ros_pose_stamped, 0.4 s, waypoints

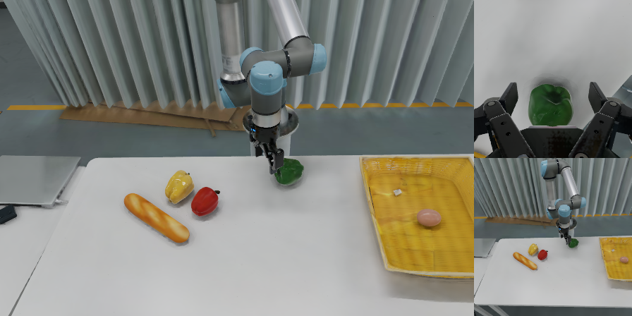R 381 213 112, 0 0 -100, -45 -89 0, 80. Camera 969 579 824, -55 -45 -70, -58 81 -6
pose: {position: {x: 0.3814, y: 0.2132, z: 0.1116}, orientation: {x: 0.973, y: -0.233, z: 0.001, w: 0.002}}
gripper: {position: 0.0799}

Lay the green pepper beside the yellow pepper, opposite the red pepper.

pose: {position: {x: 0.3041, y: 0.2582, z: 0.1027}, orientation: {x: 0.950, y: -0.312, z: 0.001, w: 0.002}}
gripper: {position: 0.0800}
